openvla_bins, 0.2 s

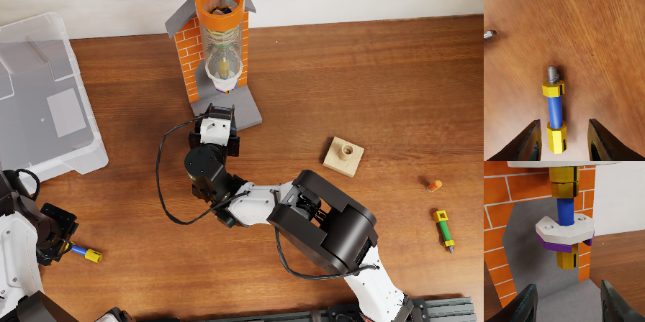R -43 -108 853, 13 -90 43, 99 12 -3, 42. L -363 161 819, -6 31 95, 38 -87 31, 32. Camera 893, 0 -37 -93

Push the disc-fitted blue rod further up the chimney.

128 128 128 128 128 128 106 128 127 128 129 128 128 80
